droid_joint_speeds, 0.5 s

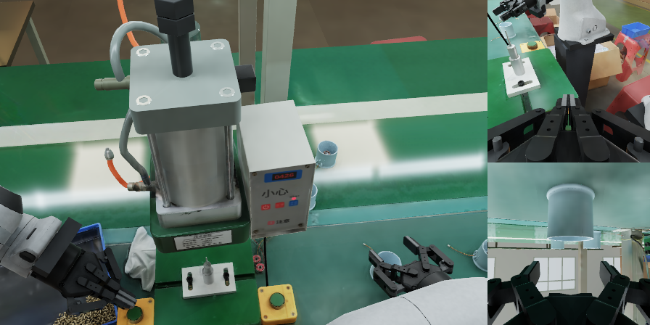R joints 12 -94 -120 -154 130 208 -121, 262 -362 85, 92 26 -30, -27 96 -1, 74. L joints -27 -6 46 -165 -38 111 117, 200 148 121, -36 -77 -53, -91 42 0, 1. Camera -147 -20 844, 66 -8 -75, -12 -99 0

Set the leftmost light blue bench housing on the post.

[0.04, 0.10, -0.07, 0.06, 0.24, -0.04, -0.29, 0.13, 0.00, 0.00, 0.00, 0.00, 0.00, 0.00, 0.00, 1.00]
